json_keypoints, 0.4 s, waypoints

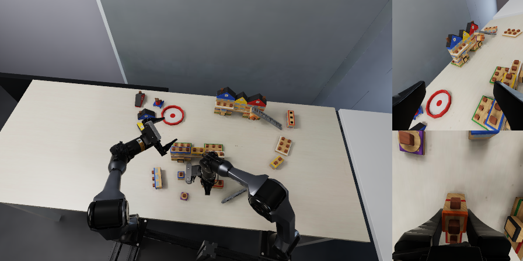R 224 4 51, 0 0 -100, 100 3 0, 31. L 358 191 236, 71 -64 -29, -70 -60 -39, 97. Camera -120 43 1056, 51 3 -86, 10 -99 3
{"right": {"points": [224.6, 4.3, 171.3, 198.9, 3.0, 51.4, 249.8, 4.5, 51.3]}, "left": {"points": [272.4, 268.3, 270.8, 316.7, 156.1, 213.6, 398.6, 226.4, 258.9]}}

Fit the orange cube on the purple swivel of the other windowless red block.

{"right": {"points": [216.3, -14.4, 226.5, 207.0, -2.4, 105.8, 246.5, -0.7, 109.5]}, "left": {"points": [272.4, 268.2, 271.0, 316.8, 156.0, 213.8, 398.6, 226.4, 259.2]}}
